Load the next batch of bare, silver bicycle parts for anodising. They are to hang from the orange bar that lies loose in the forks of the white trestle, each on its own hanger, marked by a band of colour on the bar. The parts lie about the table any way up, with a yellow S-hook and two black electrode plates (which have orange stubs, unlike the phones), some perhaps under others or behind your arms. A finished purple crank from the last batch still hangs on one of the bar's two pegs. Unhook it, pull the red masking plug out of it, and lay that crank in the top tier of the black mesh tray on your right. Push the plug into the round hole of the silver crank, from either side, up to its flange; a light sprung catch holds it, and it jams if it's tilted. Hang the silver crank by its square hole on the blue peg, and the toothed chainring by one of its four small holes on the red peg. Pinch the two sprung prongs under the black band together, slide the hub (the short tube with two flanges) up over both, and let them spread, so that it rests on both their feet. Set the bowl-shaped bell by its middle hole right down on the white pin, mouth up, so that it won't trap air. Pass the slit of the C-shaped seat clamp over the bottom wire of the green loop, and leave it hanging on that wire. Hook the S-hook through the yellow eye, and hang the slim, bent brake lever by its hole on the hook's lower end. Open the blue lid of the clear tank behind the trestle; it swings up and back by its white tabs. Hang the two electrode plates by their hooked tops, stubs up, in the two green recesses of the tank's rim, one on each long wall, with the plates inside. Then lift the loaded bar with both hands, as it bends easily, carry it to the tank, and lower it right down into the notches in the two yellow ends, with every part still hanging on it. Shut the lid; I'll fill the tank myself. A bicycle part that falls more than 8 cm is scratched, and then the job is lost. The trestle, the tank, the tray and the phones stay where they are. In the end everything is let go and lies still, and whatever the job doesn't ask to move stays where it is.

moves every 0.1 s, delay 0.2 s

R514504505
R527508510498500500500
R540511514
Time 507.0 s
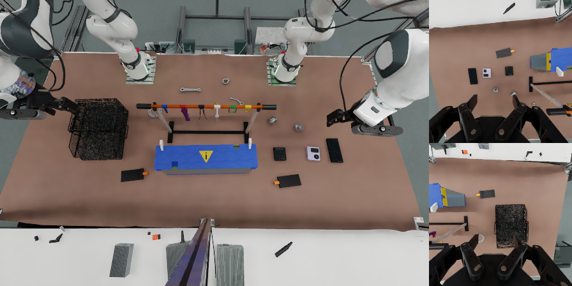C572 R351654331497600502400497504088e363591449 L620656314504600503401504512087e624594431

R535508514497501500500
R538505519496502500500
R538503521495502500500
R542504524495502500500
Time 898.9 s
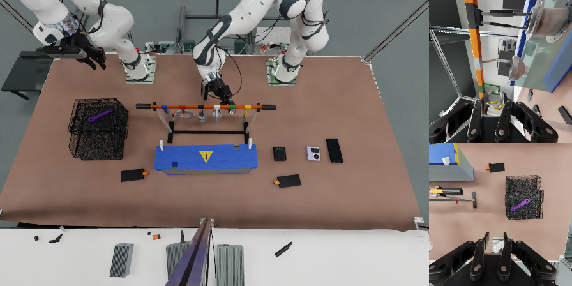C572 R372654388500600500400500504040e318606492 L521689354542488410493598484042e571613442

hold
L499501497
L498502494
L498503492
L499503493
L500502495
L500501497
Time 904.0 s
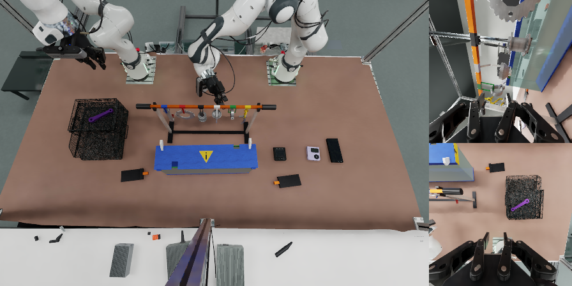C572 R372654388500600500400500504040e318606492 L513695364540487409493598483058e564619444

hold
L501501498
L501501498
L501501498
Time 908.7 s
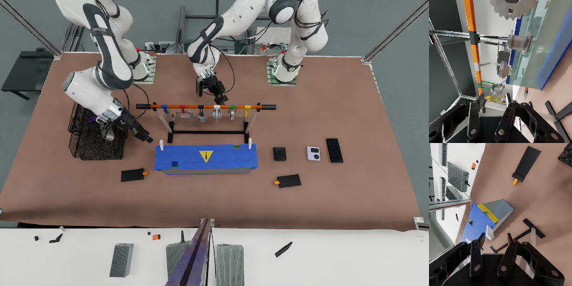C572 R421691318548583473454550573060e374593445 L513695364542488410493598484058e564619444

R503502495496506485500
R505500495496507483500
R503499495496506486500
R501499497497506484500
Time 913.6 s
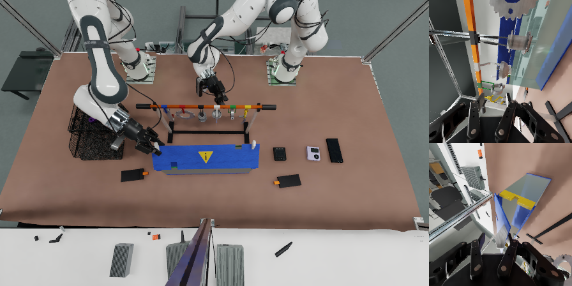C572 R439680299569558456500560580060e385598437 L513695364542488410493598484058e564619444

R499478478503504505500
R500481477503504506500
R501484475503503506500
R501485474503503505500
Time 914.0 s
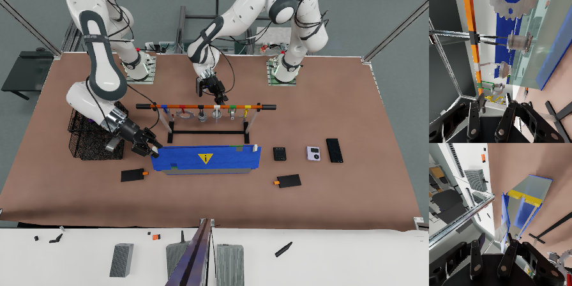C572 R438674295566561455501558581060e385599436 L513695364542488410493598484058e564619444

R501486473503503505500
R501487472503502505500
R500489471503502505500
R499490470503502505500
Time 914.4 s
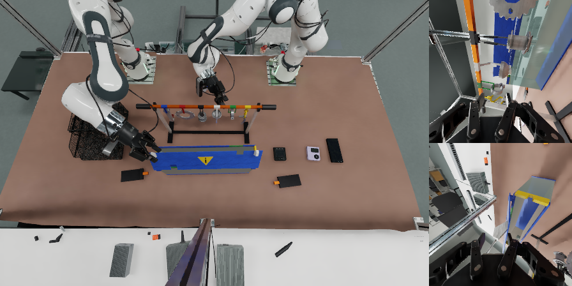C572 R439670289564563456502556583060e388601433 L513695364542488410493598484058e564619444

R498491469503503505500
R498493469502503506500
R498494469502502505500
R498496469502502505500e507521476
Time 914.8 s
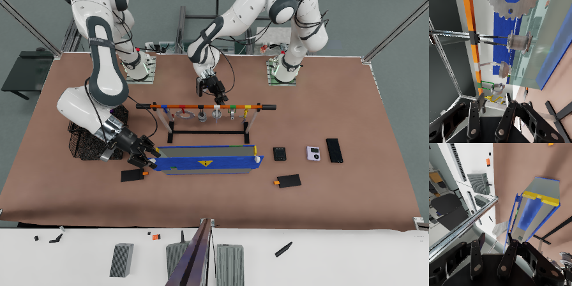C572 R439668282563565456502555584060e391605428 L513695364542488410493598484058e564619444

R498497469501502505500
R498498468501502504500
R499499469501501503500
R500501470501501503500
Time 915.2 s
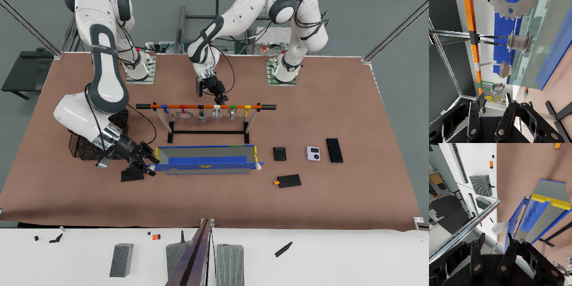C572 R439668275561566456501555584060e392610422 L514695364542488410493598484058e564619444

R500502470501501503500
R502502470501502503500
R503500477501502502500
R503497484
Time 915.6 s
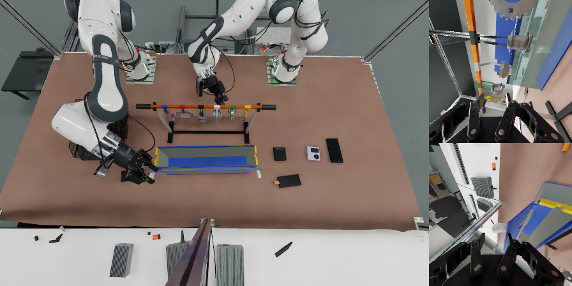C572 R438670268561567457500554584060e393615416 L514695364542488410493598484058e564619444

R503496491500501501520
R503494497500501501520
R503492499501501500519
R503492499501501500507
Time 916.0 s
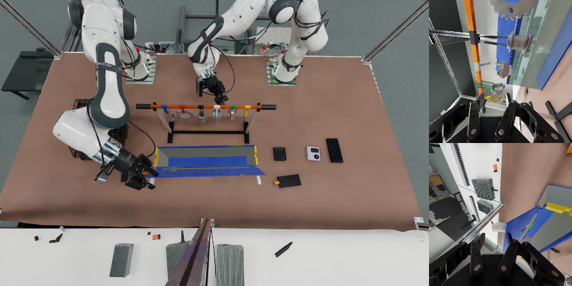C572 R438672265560568457500554584073e393619413 L514695364542488410493598484058e564619444

R499487501
R494483504
R490478507
R486474510
R477463519
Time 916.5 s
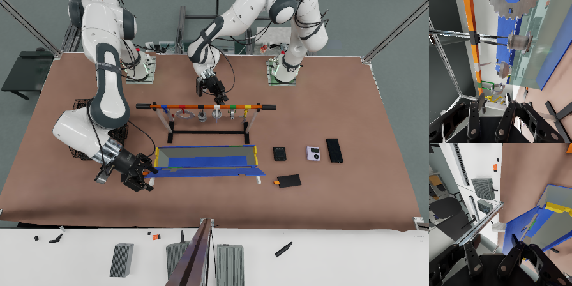C572 R437671265560567457500554584080e393618413 L514695364542488410493598484058e564619444

R469455527
R473463527
R482474525
R492487520
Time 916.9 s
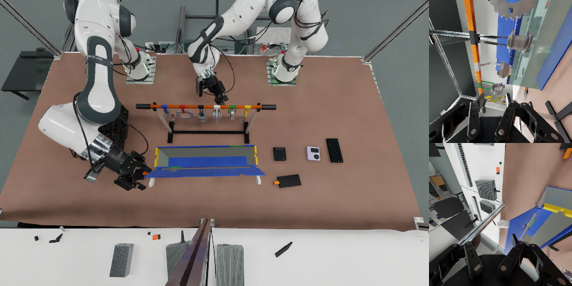C572 R431662267560566456501555584080e391615415 L514695364542488410493598484058e564619444

R498496516502501503500
R500499513501501503500
R500497510
R498494506
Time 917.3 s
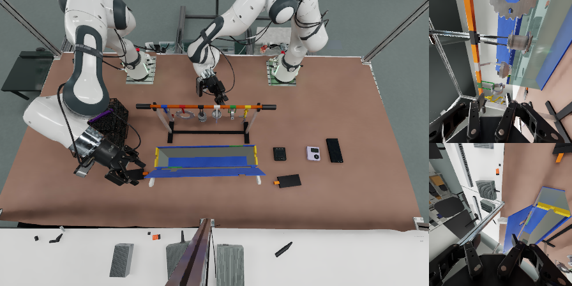C572 R429660271560567457500554584080e389611419 L514695364542488410493598484058e564619444

R496494502
R496496499
R497498498
R499500497
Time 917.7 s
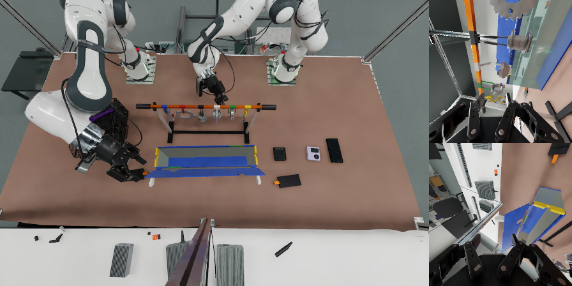C572 R429659273559568457501554584080e389609421 L513695364542488410493598484058e564619444

R501501497
R501501497
R501501497
R501501497
R501501497
R501501497
R501501497
R501501497
R494505510
R486510522500500501500
R479514535
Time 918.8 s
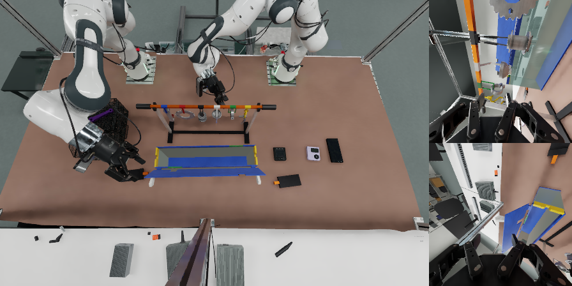C572 R428659273559568456501554584080e389608422 L513695364542488410493598484058e564619444

R482510537
R480507546501497500500
R479506551501497500500
R476507555
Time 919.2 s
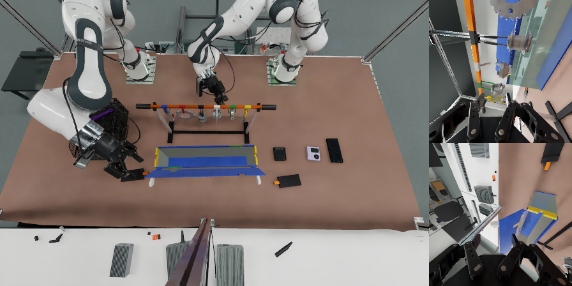C572 R423663278556569455502553585080e387605426 L513695364542488410493598484058e564619444

R481506548500497499500
R482507551500497499500
R481507552501497499500
R479508555501497499500
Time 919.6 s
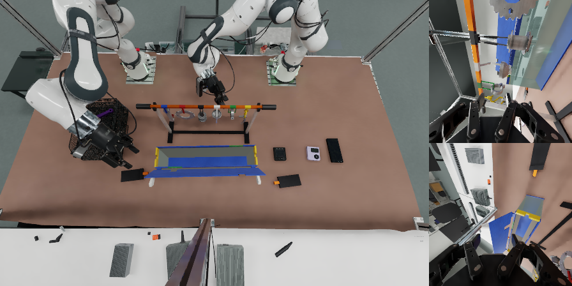C572 R417666288555571456501552585080e381598434 L513695364542488410493598484058e564619444

R484505548501497499500
R484505550501497499500
R484505552501497499500
R482507555501498499500
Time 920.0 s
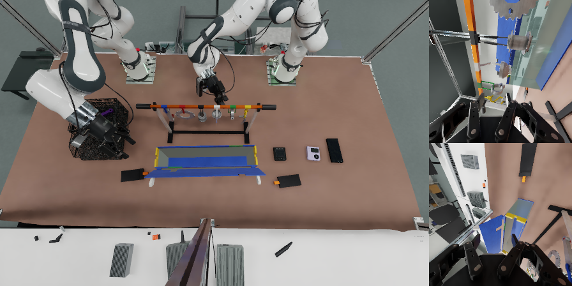C572 R411669298553573457500551586080e373594442 L513695364542488410493598484058e564619444

R487505548502498498500
R487504550502498498500
R487505551503498499500
R485507554503499500500
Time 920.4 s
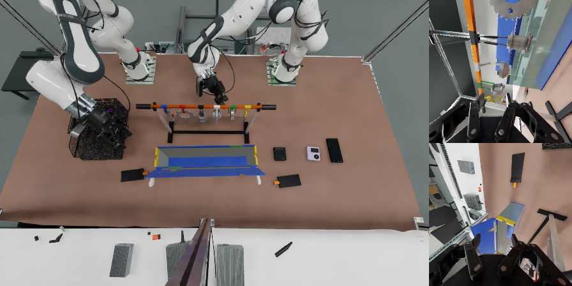C572 R405672309551575459498549587080e364591450 L513695364542488410493598484058e564619444

R489504546503499499500
R487507545504499501508e469498534
R484511545505500503508
R480517546507500506508
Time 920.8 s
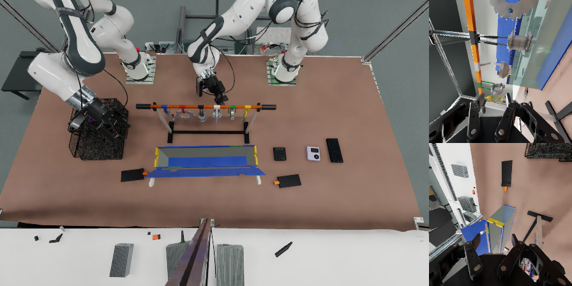C572 R401676320549578461496546589080e356590457 L513695364542488410493598484058e564619444

R485514538505500504500
R487521529507500506500
R488529520509500508500
R487537514510501510500
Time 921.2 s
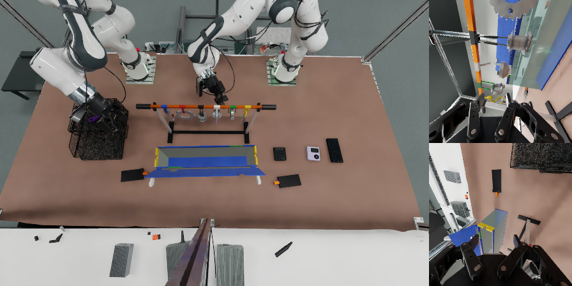C572 R396681328542584465494541591088e353589461 L513695364542488410493598484058e564619444

R489543502511501511500
R491548491511501511500
R492550482511501512500
R494539480509501510500
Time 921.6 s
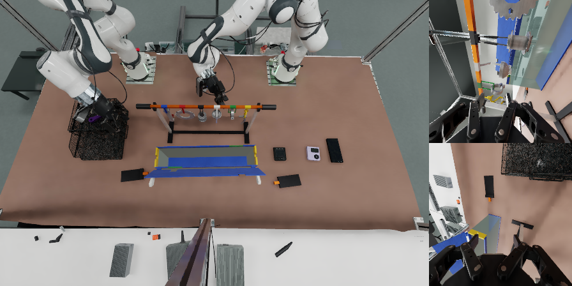C572 R393691331535589472492533594088e357590458 L513695364542488410493598484058e564619444

R496537475509501509500
R498536473509501508500
R499538470509501507500
R500531475508501505500
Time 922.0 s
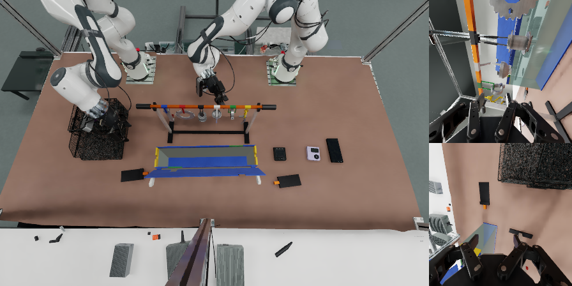C572 R391703325524595478489525596088e367592447 L513695364542488410493598484058e564619444

R500533472507501505500
R500535470507501504500
R501537468508501504500
R501531473507500503500
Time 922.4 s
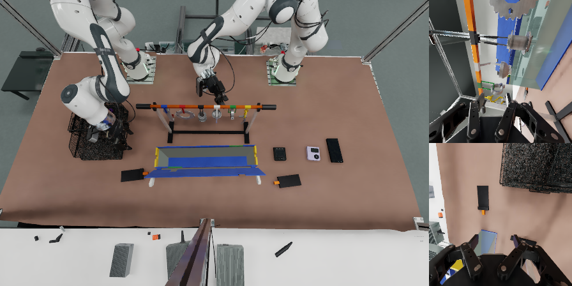C572 R391712318517597483489519598088e377597436 L513695364542488410493598484058e564619444

R501533471507500503500
R502534470506500503500e519533458
R502537467507501503500e517538456
R502530473506501502500
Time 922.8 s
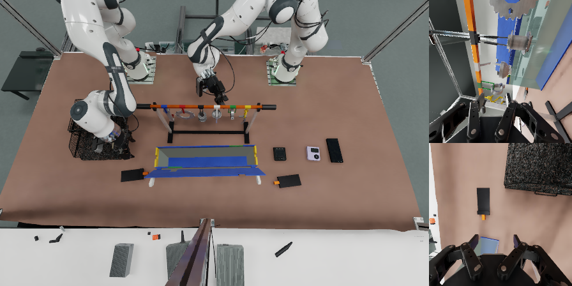C572 R390721310511599488489513598088e384604426 L513695364542488410493598484058e564619444

R501532471506501502500
R501533470506501503500
R502534468507501503500
R502529472506501502500
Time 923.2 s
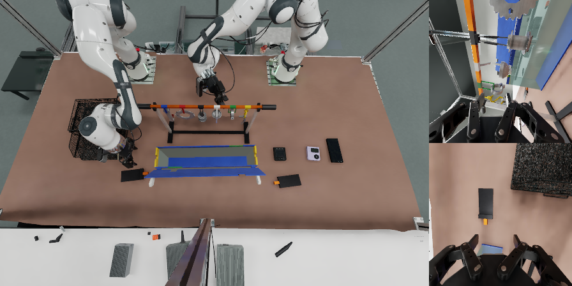C572 R390730303506599491489509599088e388613416 L513695364542488410493598484058e564619444

R501528474505501502500
R501525477505501501500
R501521480505501501500
R501517483505501500500
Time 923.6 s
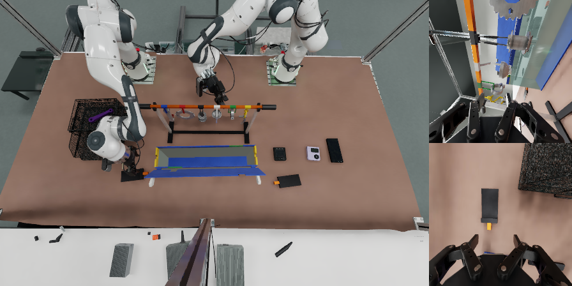C572 R390739295502600495489506599088e390623408 L513695364542488410493598484058e564619444

R501514486504501500500
R500512489504501500500
R500511491504501499500
R500510492504501499500
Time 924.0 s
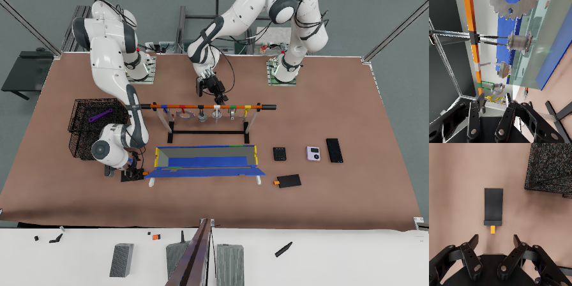C572 R390743291500600497489503599088e391630404 L513695364542488410493598484058e564619444

R500510493503501499500
R500509493503501500500
R500508495503501499500
R500506498503501499500
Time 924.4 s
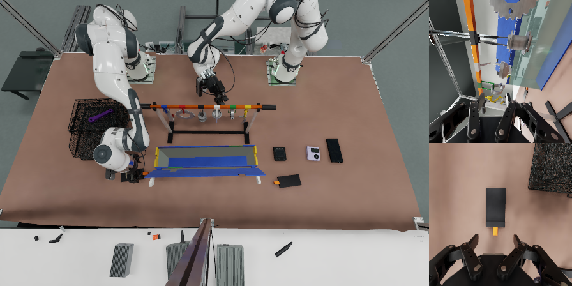C572 R390745288499600497490503599088e391633402 L513695364542488410493598484058e564619444

R499504499503501499500
R499502501503501499500
R499501501503500499500
R499501502503500498500
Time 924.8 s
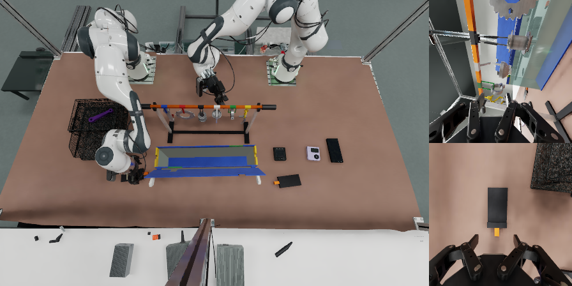C572 R390746287499600497490502599088e391635400 L513695364542488410493598484058e564619444

R499501501
R499502500
R501502500
R502502500
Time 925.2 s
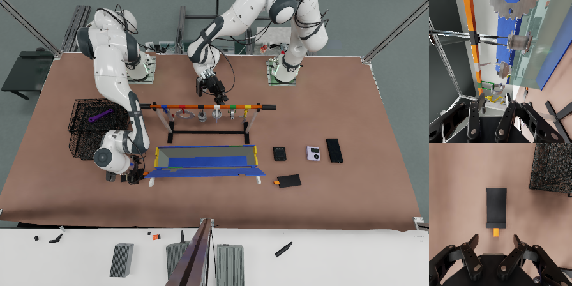C572 R390746288499600500491500600088e390636400 L513695364542488410493598484058e564619444

R503501500
R503500500
R502499500
hold
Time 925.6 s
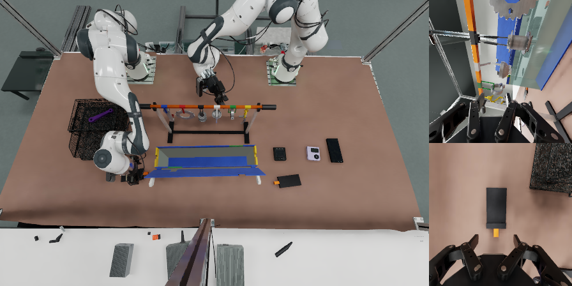C572 R390747288500600500491500600088e390636400 L513695364542488410493598484058e564619444

hold
hold
hold
hold
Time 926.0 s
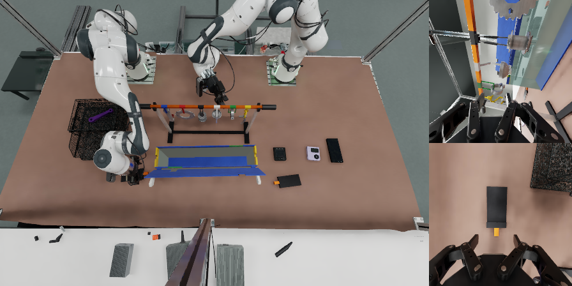C572 R391747287501600500490500600088e390637399 L513695364542488410493598484058e564619444

R494510499
R491519498
R488525497
R489527495
R493524493
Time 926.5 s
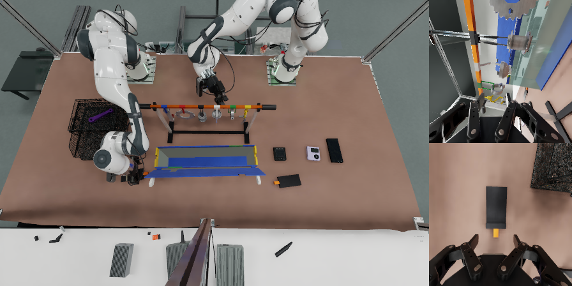C572 R389750288501600501490499599088e390638399 L513695364542488410493598484058e564619444

R497520492
R500514492
R501512492
R501510493
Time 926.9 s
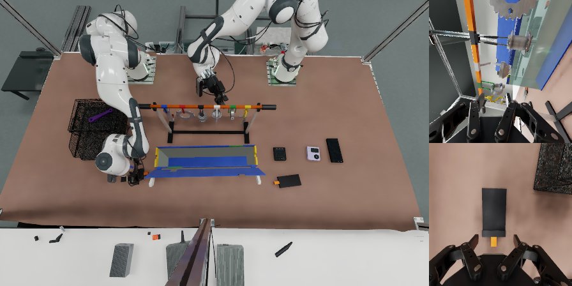C572 R387756288500600502490498599088e389641397 L513695364542488410493598484058e564619444

R501511493
R501512493
R500511493
R500508493
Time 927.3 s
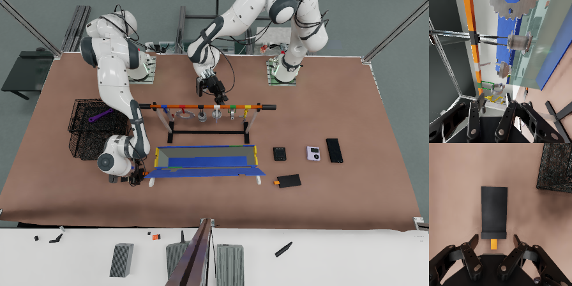C572 R387759288500600502490498599088e389643397 L513695364542488410493598484058e564619444

R500505493
R501503494
R501502494
R501502495
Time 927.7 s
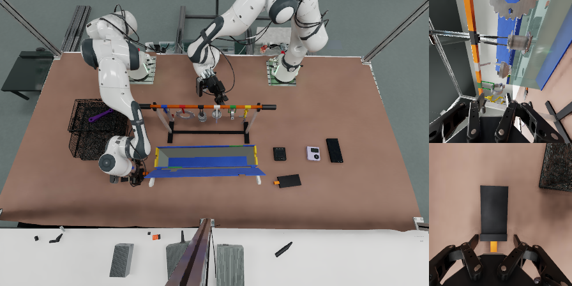C572 R387760288500600502490498599088e389644396 L513695364542488410493598484058e564619444

R500502497
R499501498
R499501499
hold
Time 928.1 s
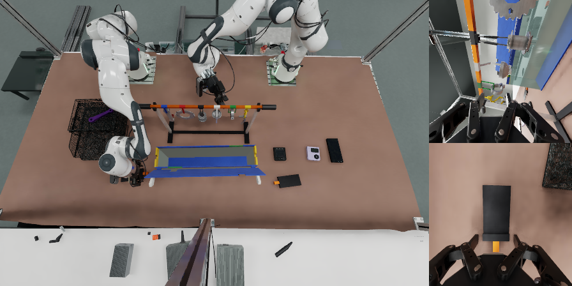C572 R387761287501600500490500600088e389645396 L513695364542488410493598484058e564619444

R500502500
R501504501
R500504501
R500503501
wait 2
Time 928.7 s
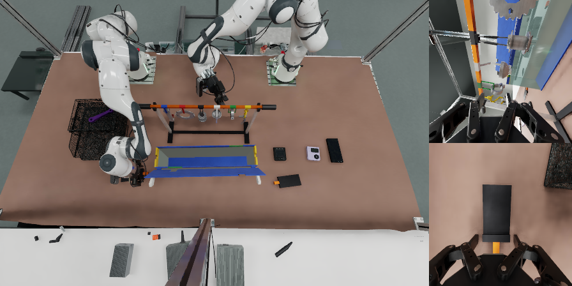C572 R387762287501600500490500599088e389645396 L513695364542488410493598484058e564619444

hold
R500499500500500500460
R500499500500500500460
R500499500500500500460
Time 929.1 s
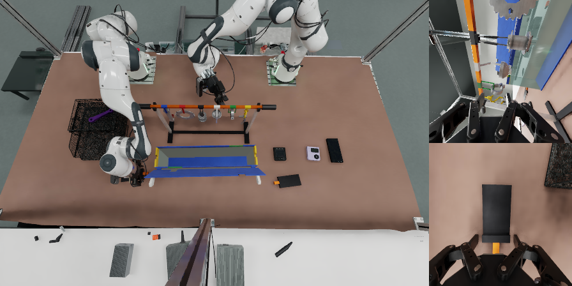C572 R387762287500600500490500599087e389645396 L513695364542488410493598484058e564619444

R499498501500500500460
R499500503501500500460
R499499503501500500460
R499499503500500500460
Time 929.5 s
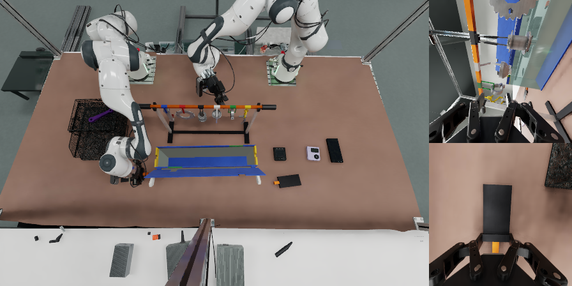C572 R387761286501600500490500599067e389645396 L513695364542488410493598484058e564619444

R499499503
R499499503
R499499503
R499499503
R499499503
R499499503
R499499503
R499499503
R499499503
R500499503
R501499502
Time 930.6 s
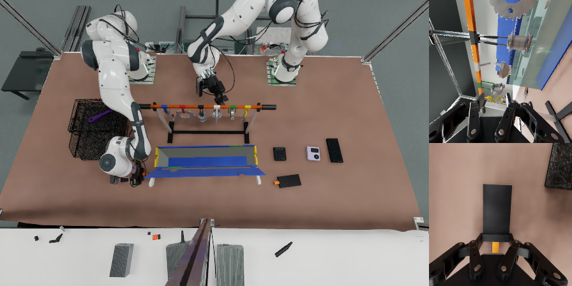C572 R387761286501600499490501599067e389645396 L513695364542488410493598484058e564619444

R502499501
R503499501
R503499500
R503499500
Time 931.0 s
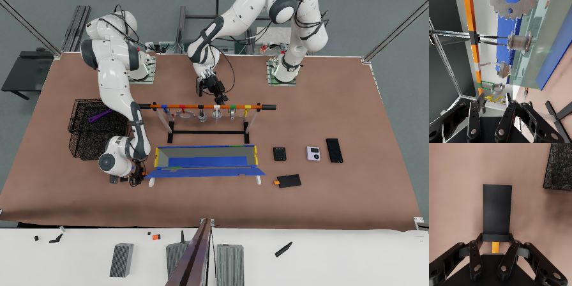C572 R386761287501600500490500599067e389644396 L513695364542488410493598484058e564619444

R503499500
R502499500
hold
hold
hold
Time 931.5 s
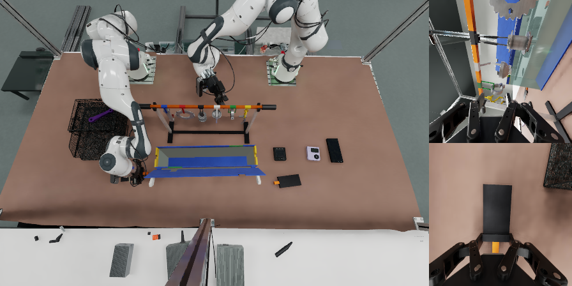C572 R387761287501600500489500599067e389644396 L513695364542488410493598484058e564619444

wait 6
R499493500
R499486500
R499470500
R498456501
R498463503
R498475505
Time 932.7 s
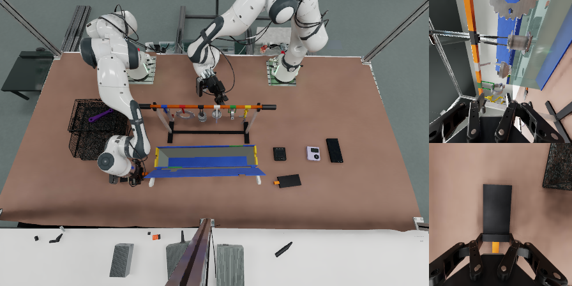C572 R387756285502600498490502599067e389642397 L513695364542488410493598484058e564619444

R497490507502500503490
R496501506502500503490
R496504505502500504490
R496503503502500504490
